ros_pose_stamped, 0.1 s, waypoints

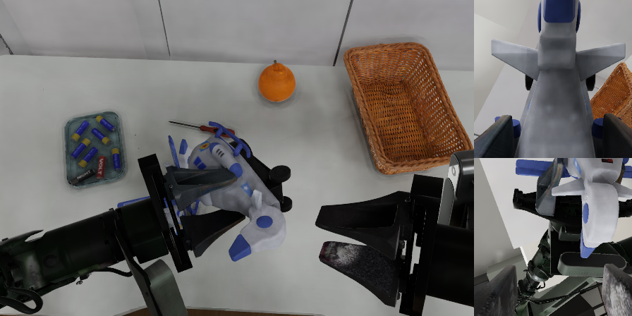R 137 -75 409, 26 91 -32, -32 -23 -92, 46. L 202 24 325, 44 -90 -2, -40 -17 -90, 53. Camera 16 0 761, 48 4 -88, 7 -100 0
right_pose: {position: {x: 0.1373, y: -0.0755, z: 0.4087}, orientation: {x: -0.785, y: 0.210, z: -0.010, w: 0.584}}
right_gripper: {position: 0.0456}
left_pose: {position: {x: 0.2020, y: 0.0236, z: 0.3252}, orientation: {x: -0.313, y: 0.644, z: -0.698, w: 0.003}}
left_gripper: {position: 0.0534}

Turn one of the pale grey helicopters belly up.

right_pose: {position: {x: 0.1374, y: -0.0758, z: 0.4085}, orientation: {x: -0.784, y: 0.213, z: -0.015, w: 0.583}}
right_gripper: {position: 0.0447}
left_pose: {position: {x: 0.1963, y: 0.0230, z: 0.3549}, orientation: {x: -0.281, y: 0.625, z: -0.729, w: 0.009}}
left_gripper: {position: 0.0127}
